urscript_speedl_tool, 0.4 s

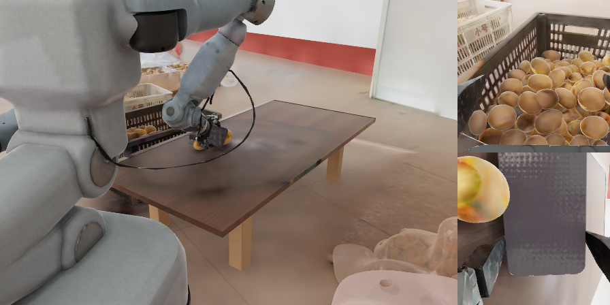R -46 466 1266, 33 53 78, 31 -84 44, 73. L -451 402 1413, 34 28 90, 93 3 -36, 101. Camera 514, 0 39 92, 100 0 0

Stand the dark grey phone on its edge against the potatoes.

speedl(in_tool([0.000, -0.023, 0.004, 0.00, 0.00, -0.01]), a=5) # right
rq_move(175) # right
speedl(in_tool([0.000, 0.000, 0.000, 0.00, 0.00, 0.00]), a=5) # left
rq_move(0) # left
